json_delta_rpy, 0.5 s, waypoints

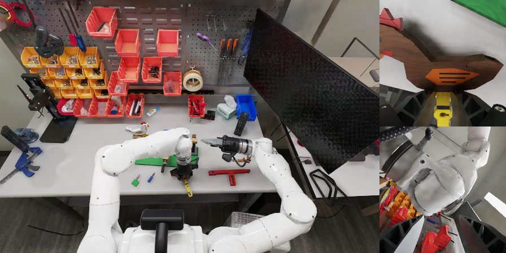R 428 -150 317, 4 99 17, -51 -12 85, 44. L 345 -68 36, -24 -8 -97, 33 -94 -1, 16. Camera -81 -61 1046, 62 -2 -78, 0 -100 3

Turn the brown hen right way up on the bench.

{"right": {"position": {"x": 0.1, "y": -0.1, "z": 0.3}, "rotation": {"roll": -0.3, "pitch": 0.0, "yaw": 0.1}, "grip": 0.57}, "left": {"position": {"x": 1.3, "y": 1.0, "z": -15.3}, "rotation": {"roll": 0.0, "pitch": -0.2, "yaw": 0.1}, "grip": 0.00}}
